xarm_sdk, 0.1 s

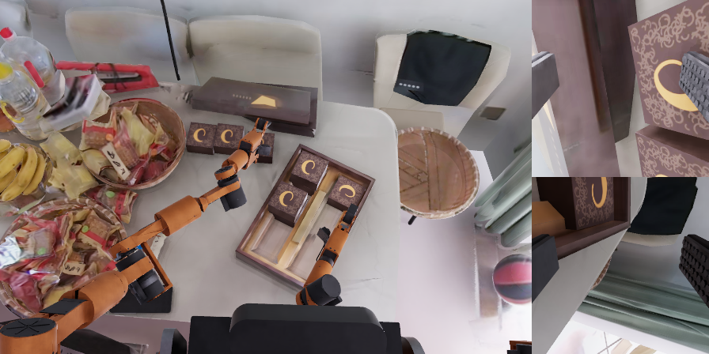R 474 -189 124, 81 -41 -42, 37 -21 91, 71. L 752 49 84, 73 -29 -61, -57 22 -79, 72. Camera -38 48 1364, 45 0 -89, 2 -100 2
right.set_servo_cartesian([473.5, -189.0, 124.2, 115.0, -1.0, 62.9])
right.set_gripper_position(835)
left.set_servo_cartesian([751.8, 49.0, 84.4, -127.8, -0.1, -111.5])
left.set_gripper_position(842)

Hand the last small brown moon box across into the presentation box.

right.set_servo_cartesian([473.4, -189.3, 123.9, 114.9, -0.9, 62.8])
right.set_gripper_position(849)
left.set_servo_cartesian([748.9, 50.0, 83.5, -128.6, 0.1, -111.4])
left.set_gripper_position(850)
